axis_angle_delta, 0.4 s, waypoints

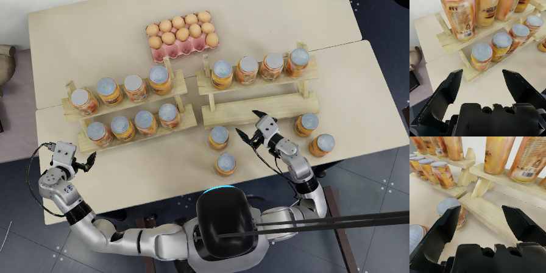R 316 -138 127, 75 57 -33, 61 -79 0, 74. L 302 360 170, 68 -38 -63, -48 -87 0, 74. Camera 12 48 1270, 24 -4 -97, -17 -99 0

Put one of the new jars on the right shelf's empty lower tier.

right position: -1.4 2.2 -1.2; rotation: -0.20 0.18 0.96 30.1; gripper: 7.4
left position: -0.1 0.0 0.2; rotation: -0.84 -0.49 0.24 0.6; gripper: 7.4
